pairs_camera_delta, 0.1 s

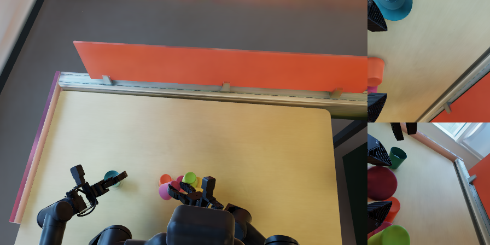R -37 277 1281, -63 -30 71, 75 -2 66, 58. L -285 240 1329, 54 -28 80, 71 -37 -61, 95. Camera 1495, 1 -41 -91

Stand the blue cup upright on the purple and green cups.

R: position x=-13 y=+8 z=+1 rotation rx=+3.5 ry=+5.5 rz=-6.9 grip=-12 | L: position x=-19 y=+7 z=+10 rotation rx=+1.6 ry=-7.6 rz=+2.4 grip=+1
